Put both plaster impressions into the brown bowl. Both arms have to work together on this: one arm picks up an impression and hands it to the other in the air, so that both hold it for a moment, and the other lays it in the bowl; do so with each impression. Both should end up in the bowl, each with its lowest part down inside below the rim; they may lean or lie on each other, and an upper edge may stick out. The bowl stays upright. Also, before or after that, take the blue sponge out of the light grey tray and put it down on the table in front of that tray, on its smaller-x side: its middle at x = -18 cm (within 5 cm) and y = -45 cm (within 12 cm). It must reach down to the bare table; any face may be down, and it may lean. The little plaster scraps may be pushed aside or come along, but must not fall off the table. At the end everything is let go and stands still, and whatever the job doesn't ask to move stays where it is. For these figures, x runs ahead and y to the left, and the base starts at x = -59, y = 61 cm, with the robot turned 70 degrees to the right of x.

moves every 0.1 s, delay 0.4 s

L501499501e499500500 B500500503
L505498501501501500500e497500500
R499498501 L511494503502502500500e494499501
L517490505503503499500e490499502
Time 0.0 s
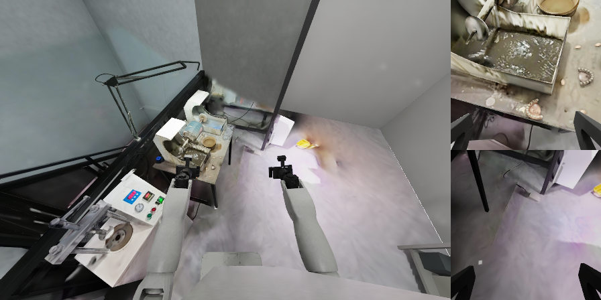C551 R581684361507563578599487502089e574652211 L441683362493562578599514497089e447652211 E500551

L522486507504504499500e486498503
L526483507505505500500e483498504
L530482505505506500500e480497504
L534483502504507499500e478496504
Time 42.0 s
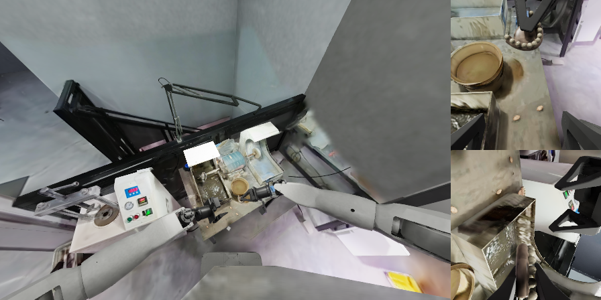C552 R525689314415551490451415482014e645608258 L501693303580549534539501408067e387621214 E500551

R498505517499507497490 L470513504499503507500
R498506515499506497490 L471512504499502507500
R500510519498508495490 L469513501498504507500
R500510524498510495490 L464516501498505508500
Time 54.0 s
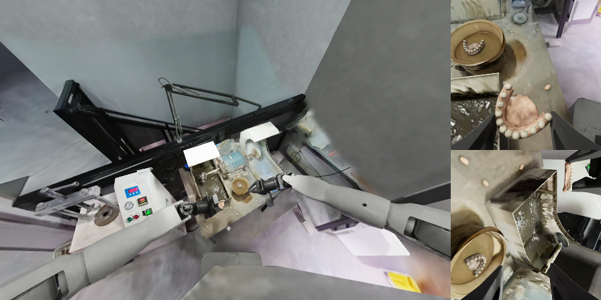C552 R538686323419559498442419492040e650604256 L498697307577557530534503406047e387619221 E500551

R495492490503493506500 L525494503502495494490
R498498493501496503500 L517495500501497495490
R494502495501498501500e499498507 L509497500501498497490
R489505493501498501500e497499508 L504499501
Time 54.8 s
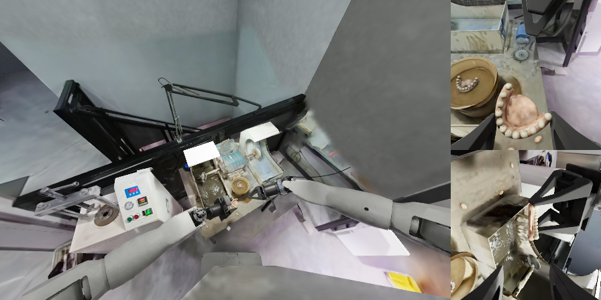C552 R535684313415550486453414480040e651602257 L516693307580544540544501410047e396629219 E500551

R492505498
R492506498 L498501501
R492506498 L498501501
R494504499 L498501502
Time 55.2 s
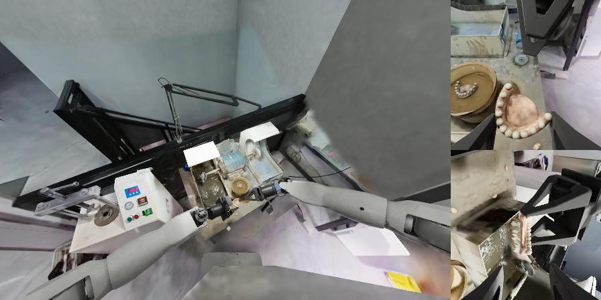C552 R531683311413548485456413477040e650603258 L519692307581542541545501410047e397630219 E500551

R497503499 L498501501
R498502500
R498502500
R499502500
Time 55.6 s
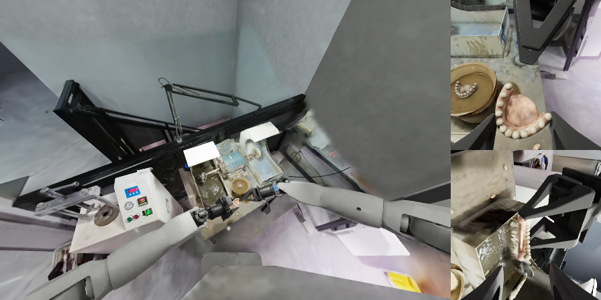C552 R529684311413548485456413477040e648604259 L519692307581542541545501411047e398630219 E500551

R499502499
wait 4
R496504499
R493506498
R485510496
R482512494
R485510495
R487508496
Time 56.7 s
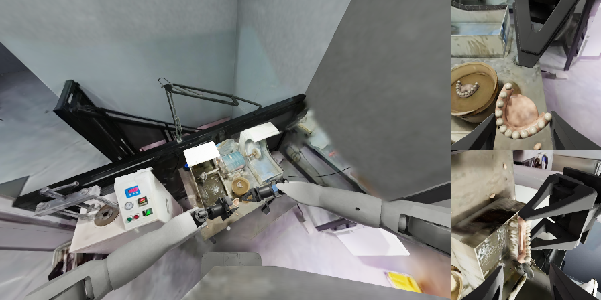C552 R528685311413547485456413477040e648604259 L518692307581542541545501411047e398630218 E500551

R490507499
R492507499
R492506498
R493505498
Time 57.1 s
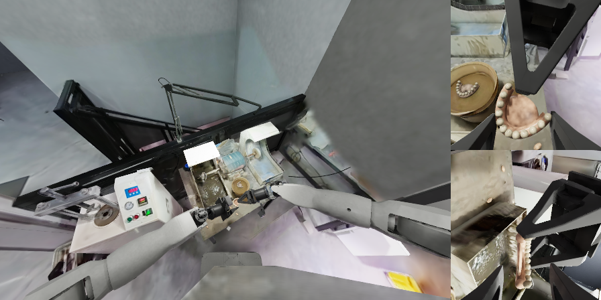C552 R521688309413547485457413477040e644608260 L518692307581542541545501411047e398630218 E500551

R494505499
R493505499
R493505499
R496503499500500500461
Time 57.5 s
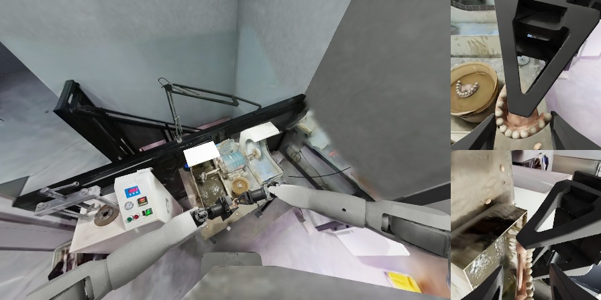C552 R518690309413547485456413477040e642610261 L518692307581542541545501411047e398630218 E500551

R499502500500500500461
R501502500500500500476
R500501500500500501488
R500501500500500501488
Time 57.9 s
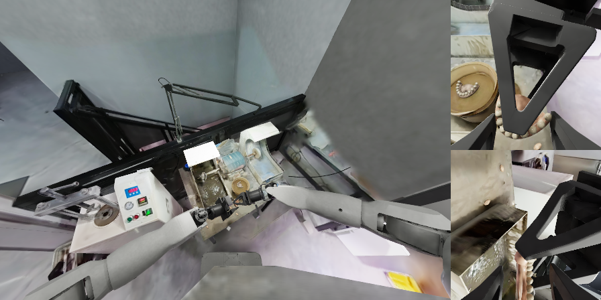C552 R516691308413547485456413477032e640611262 L518692307581542541545501411047e398630218 E500551

R500500500500500500488
hold
hold
hold
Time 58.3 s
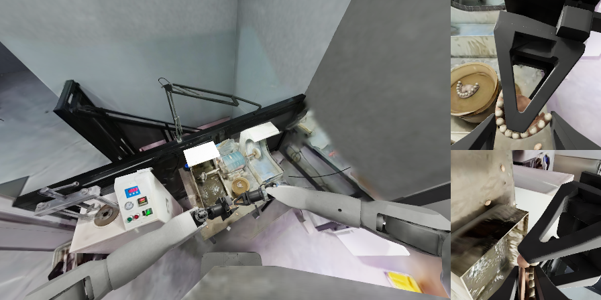C552 R516692308413548485456413477013e640612262 L518692307581542541545501411047e397630218 E500551

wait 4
L501501500500500499522
L501501500500500500522
L500501500500500500519
hold
R500502500
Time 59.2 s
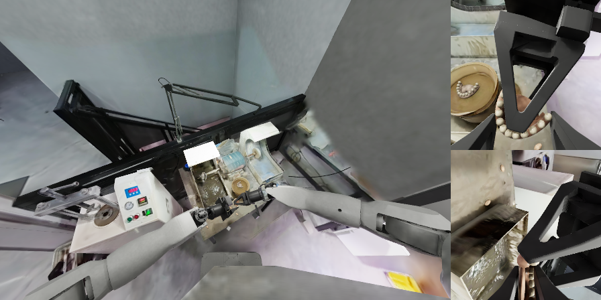C552 R516692308413548485456413477013e640612262 L518692307581542541545501411047e397630218 E500551

hold
hold
R505499501 L496499498
R510497502 L491497495
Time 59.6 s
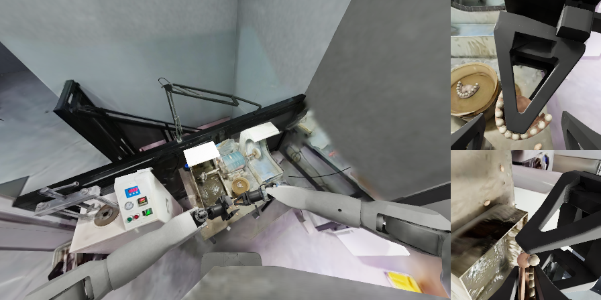C552 R515692308413547485456413477013e640611262 L518692307581542541545501411067e397629218 E500551

R518493504 L482491487
R525491507500502499490 L476487480
R521493507 L480491483
R513498508499504496490 L482492479
R508501509498506494490 L484488475
R502499506498504497490 L488488477
R500502510498507495490 L489496484
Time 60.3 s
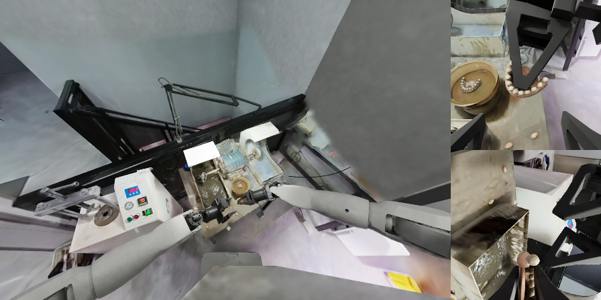C552 R522690309414548486455413478013e644609260 L512688302581542541545501411067e391624215 E500551

R502508516496511490490 L492497490
R501509519496513489490 L497495494
R498508517496513489490 L498498498
R496508516496513489490
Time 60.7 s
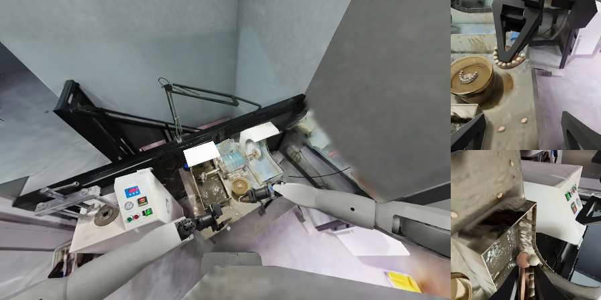C552 R524690312416554490448416483013e646607259 L507684294581543541545501411067e384617210 E500551

R495507516496512490490
R496507517496512490490
R497508518496513489490
R496508519497513489490
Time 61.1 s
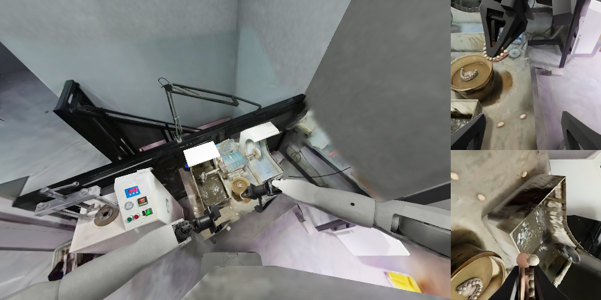C552 R527694320427568502432427500013e644608260 L505683292581542541545501411067e382615209 E500551

R495507520497513489490
R496507520496513489490
R496507520496513489490
R496507520497513489490
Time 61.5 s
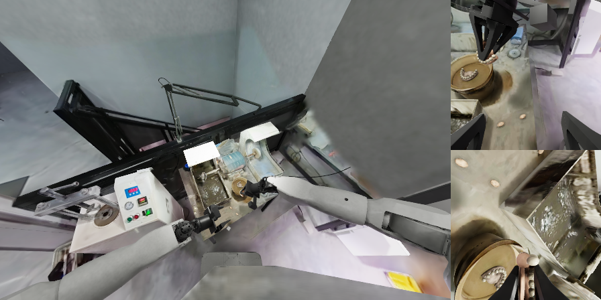C552 R527698326441580510422440518013e640610263 L505682292581542541545501411067e382615209 E500551

R495508519497512490490
R495509516497510492490
R495510514498508493490
R494521510499505496490
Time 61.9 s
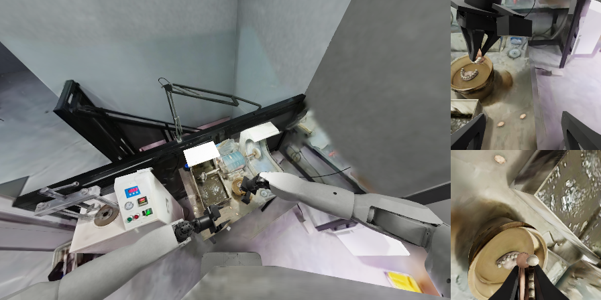C552 R527701333459590515418456536013e634613268 L505682292581542541545501411067e382615209 E500551

R492531508499503498490
R494532505
R495530498
R496523497
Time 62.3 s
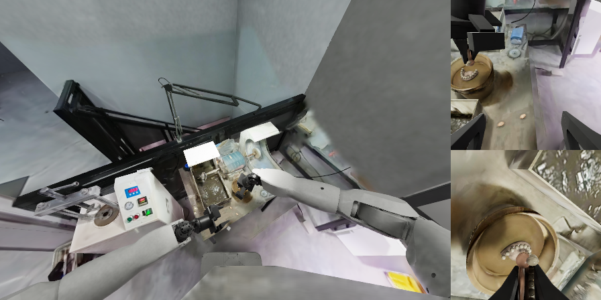C552 R527705339472595517419467549013e626616272 L505682292581542541545501411067e382615209 E500551

R497516498
R498509500500500500517e495508496
R499504500500499500517e498506496
R499502499500500501514
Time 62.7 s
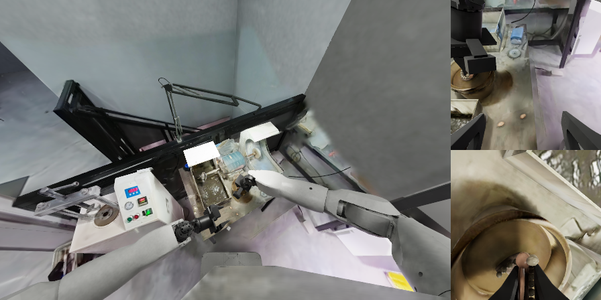C552 R525716342474595517420469551013e619620273 L505682292581542541545501411067e382615209 E500551

R499502499
R500503499
R500502499
hold
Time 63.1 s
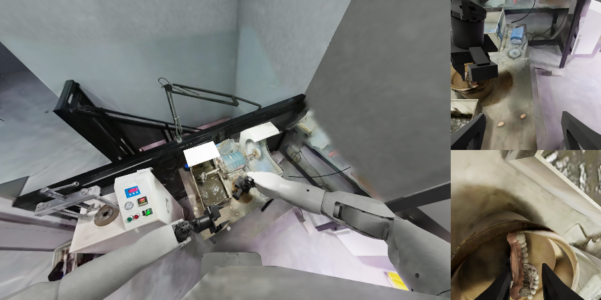C552 R525718342474595517420469551027e618622272 L505682292581542541545501411067e382615209 E500551

R502501498499500498500
R505500497498500496500
R507495496497500496500
R507489496498500497500
R509477498499500499505
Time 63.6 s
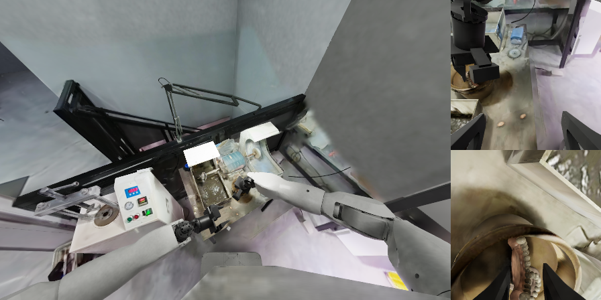C552 R525719341474595516420469551028e618622272 L505682292581542541545501411067e382615209 E500551

R514469499500500500505
R512479501
R515486507502498504500
R517490508503496508500
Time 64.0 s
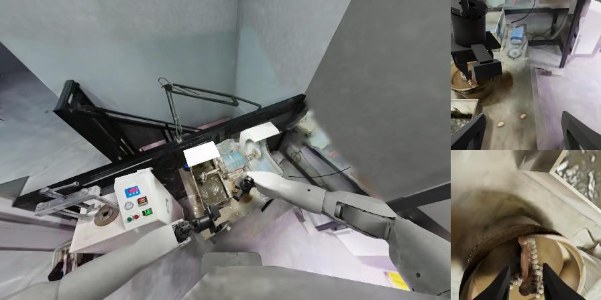C552 R526716338478597513418475551029e619620272 L505682292581542541545501411067e382615209 E500551

R525492508503495511507
R530495510502496510507
R528498509502497508500
R516500504501498504500
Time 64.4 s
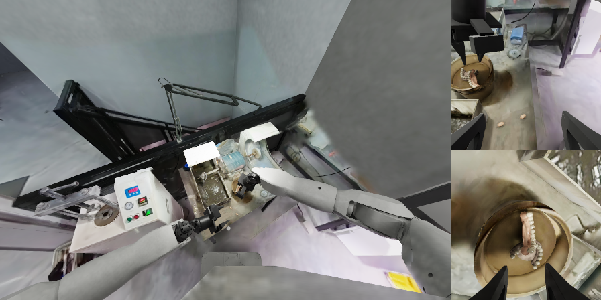C552 R530707340473595514418470548032e626616271 L505682292581542541545501411067e382615209 E500551

R511501502501498503500
R507499502501497505500
R509498504501498505500
R514500505501499503500
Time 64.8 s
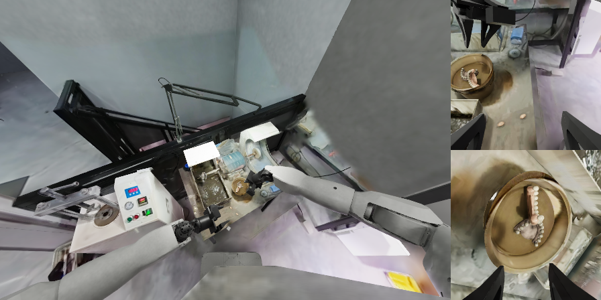C552 R539704344460590515420458543038e634612268 L505682292581542541545501411067e382615209 E500551

R513500504501499503500
R508500502
R507500502501498502500
R507500503501498503500
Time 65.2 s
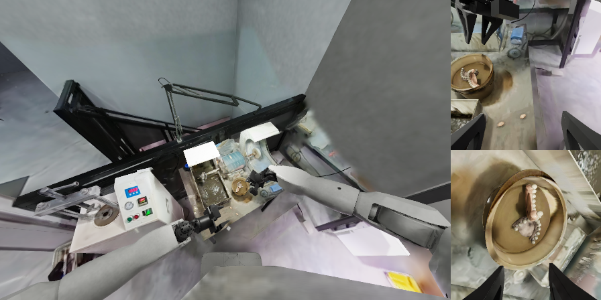C552 R541703344453587514421452539038e637611266 L505682292581542541545501411067e382615209 E500551

R507500503
R507501502
R502501501
hold
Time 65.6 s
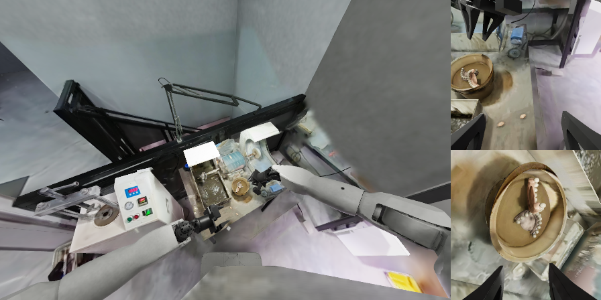C552 R543702345449585514423448536038e638610265 L505682292581542541545501411067e382615209 E500551

hold
hold
hold
hold
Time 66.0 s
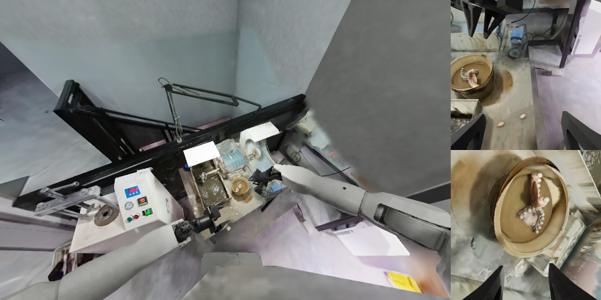C552 R545702346449585514423448536038e639610265 L505682292581542541545501411067e382615209 E500551

hold
hold
hold
hold
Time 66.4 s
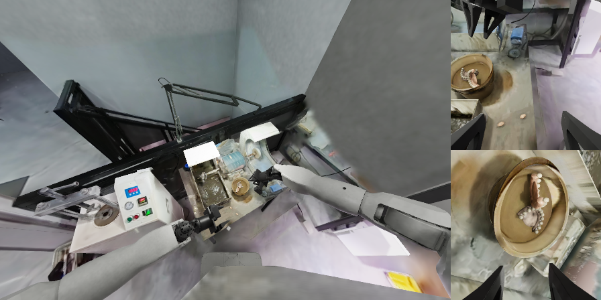C552 R545702346449585514423448536038e639610265 L505682292581542541545501411067e382615209 E500551

hold
hold
hold
hold
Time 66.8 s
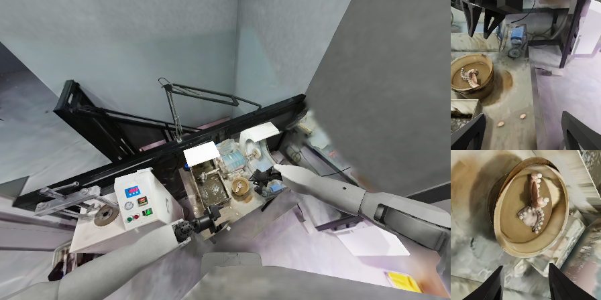C552 R545702346449585514423447536038e639610265 L505682292581542541545501411067e382615209 E500551

done
